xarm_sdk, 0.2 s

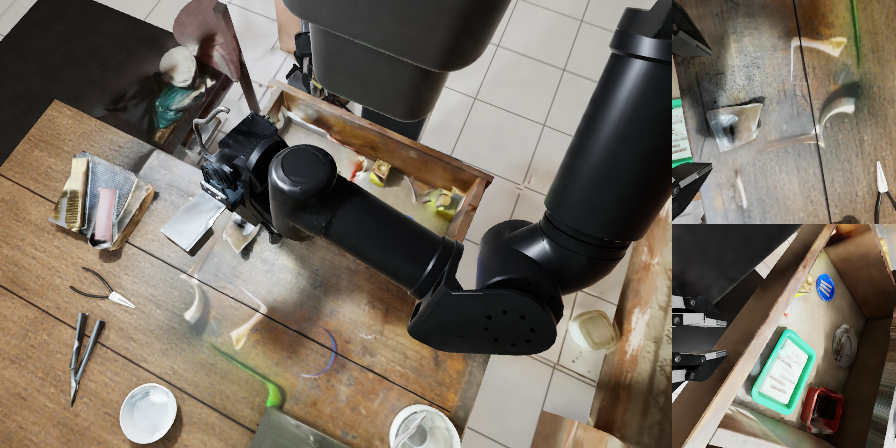R -150 -178 -71, 56 37 -74, 55 -84 0, 26. L 222 -116 62, 17 -7 -98, -20 -98 3, 100. Camera 340 100 691, -27 -13 -96, -43 90 0
right.set_servo_cartesian([-150.0, -178.5, -71.0, -180.0, -42.1, 33.3])
right.set_gripper_position(209)
left.set_servo_cartesian([222.0, -115.6, 61.6, 178.1, -10.3, -11.0])
left.set_gripper_position(801)

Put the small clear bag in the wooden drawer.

right.set_servo_cartesian([-151.0, -177.6, -70.3, -179.7, -42.1, 33.2])
right.set_gripper_position(216)
left.set_servo_cartesian([235.5, -141.4, 60.4, 179.9, -11.0, -5.6])
left.set_gripper_position(794)
